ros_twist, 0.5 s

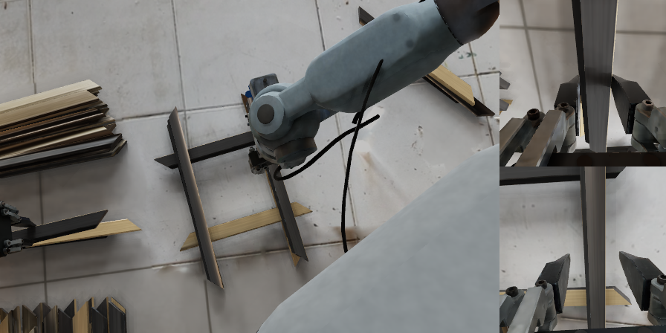R 302 -146 80, 0 0 -100, -34 -94 0, 46. L 459 272 88, -11 -23 -97, 90 -43 0, 26. Camera 113 50 1188, 19 -14 -97, -60 -80 0

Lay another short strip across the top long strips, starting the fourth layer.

right_twist: {linear: {x: 0.002, y: -0.083, z: 0.031}, angular: {x: -0.01, y: -0.04, z: 0.13}}
right_gripper: {position: 0.046}
left_twist: {linear: {x: -0.045, y: -0.070, z: 0.025}, angular: {x: 0.01, y: 0.00, z: 0.03}}
left_gripper: {position: 0.000}
